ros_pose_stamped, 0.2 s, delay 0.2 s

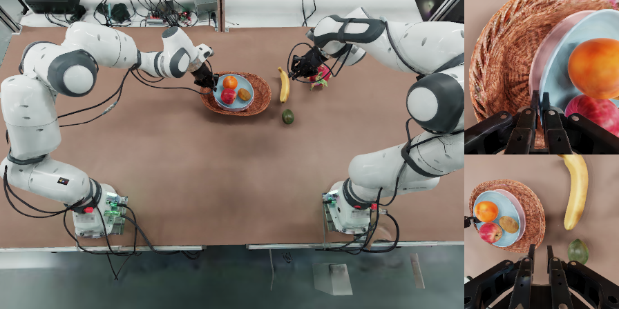R 483 -304 217, 1 47 -88, -14 -87 -47, 16. L 515 42 88, -4 -40 -91, -11 -91 40, 4. Camera -233 -20 1101, 37 -2 -93, -2 -100 1
right_pose: {position: {x: 0.4826, y: -0.3043, z: 0.2175}, orientation: {x: -0.967, y: 0.068, z: 0.010, w: 0.245}}
right_gripper: {position: 0.0162}
left_pose: {position: {x: 0.5149, y: 0.0418, z: 0.0878}, orientation: {x: 0.977, y: -0.056, z: -0.010, w: 0.207}}
left_gripper: {position: 0.0037}

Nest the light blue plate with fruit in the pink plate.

right_pose: {position: {x: 0.4826, y: -0.3043, z: 0.2174}, orientation: {x: -0.967, y: 0.068, z: 0.010, w: 0.244}}
right_gripper: {position: 0.0160}
left_pose: {position: {x: 0.5165, y: 0.0349, z: 0.0738}, orientation: {x: 0.973, y: -0.053, z: -0.004, w: 0.225}}
left_gripper: {position: 0.0000}
